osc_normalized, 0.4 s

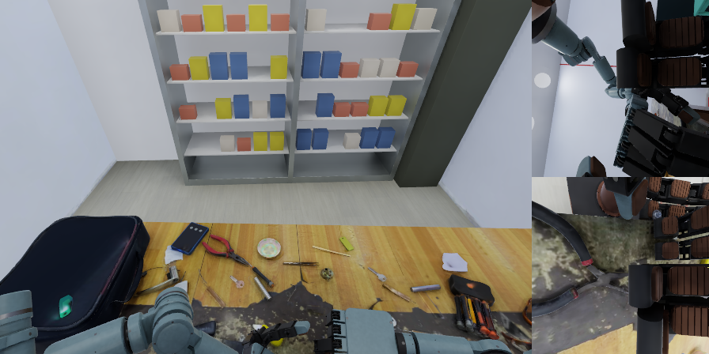R 237 -152 9, 5 -2 -100, -53 -85 -1, 29, tips -73 -77 105, -75 -113 112, -53 -126 111, -14 -81 61, 5 -92 52. L 228 -96 90, 10 -79 61, -49 -57 -66, 147, tips -82 47 121, -117 208 89, -93 223 82, -12 82 61, 8 92 53. Base. Camera 56 2 664, 79 0 -61, 0 -100 0

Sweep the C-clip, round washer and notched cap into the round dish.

[-0.021, -0.001, 0.000, -0.001, 0.013, 0.000, 0.59, 0.000, 0.000, 0.000, 0.000, 0.000, 0.000, 0.000, 0.000, 0.000, 0.000, 0.000, 0.000, 0.000, 0.000, 0.000, 0.000, 0.000, 0.000, 0.000, 0.000, 0.000, -1.00, 0.000, 0.000, 0.000, 0.000, 0.000, 0.000, 0.000, 0.000, 0.000, 0.000, 0.000, 0.000, 0.000, 0.000, 0.000, 0.000, 0.000, 0.000]
